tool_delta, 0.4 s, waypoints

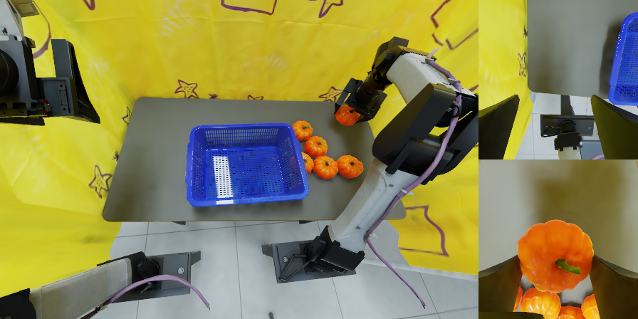R 424 491 425, 23 93 29, 82 -2 -57, 75. L -286 247 193, -6 86 50, 99 1 10, 87. Camera 564, 4 90 43, 100 -5 0

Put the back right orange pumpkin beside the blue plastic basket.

R511500474501504501459 L500500500
